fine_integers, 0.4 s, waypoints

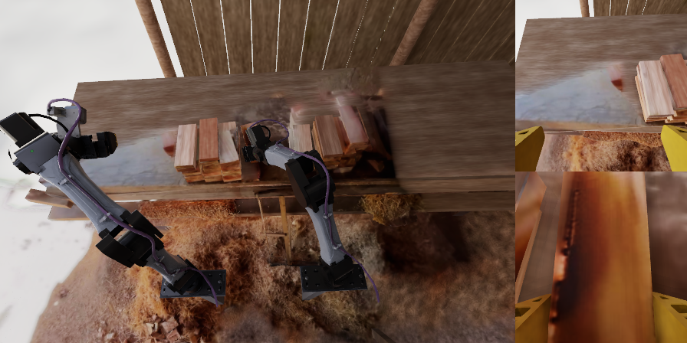R 513 5 17, 59 14 -80, 24 -97 0, 69. L 339 463 361, 76 0 -65, 0 -100 0, 93. Camera -129 11 959, 50 -1 -87, -4 -100 -1
51308,494,1690,-28860,-3581,-9723,6945,33885,46280,36075,-28459,-59,-13219,9287

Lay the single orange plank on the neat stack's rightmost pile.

50546,-18,6914,-29026,-3530,-9499,5542,33909,46264,36082,-28462,-72,-13207,9300
